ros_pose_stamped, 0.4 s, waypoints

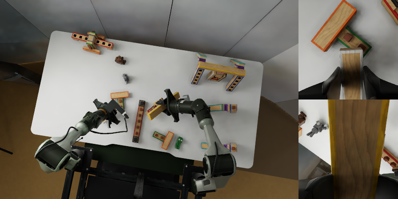R 319 -59 159, 0 71 -71, -77 -45 -45, 31. L 264 178 61, 32 -16 -93, -55 -84 -4, 31. Camera 210 -23 1295, 11 2 -99, 18 -98 0
right_pose: {position: {x: 0.3191, y: -0.0588, z: 0.1594}, orientation: {x: -0.836, y: 0.394, z: 0.165, w: 0.345}}
right_gripper: {position: 0.0312}
left_pose: {position: {x: 0.2640, y: 0.1782, z: 0.0613}, orientation: {x: 0.942, y: -0.284, z: 0.179, w: 0.032}}
left_gripper: {position: 0.0310}

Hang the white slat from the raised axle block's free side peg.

right_pose: {position: {x: 0.3191, y: -0.0588, z: 0.1595}, orientation: {x: -0.836, y: 0.394, z: 0.165, w: 0.345}}
right_gripper: {position: 0.0000}
left_pose: {position: {x: 0.2906, y: 0.0565, z: 0.1344}, orientation: {x: 0.855, y: -0.304, z: 0.404, w: 0.115}}
left_gripper: {position: 0.0000}
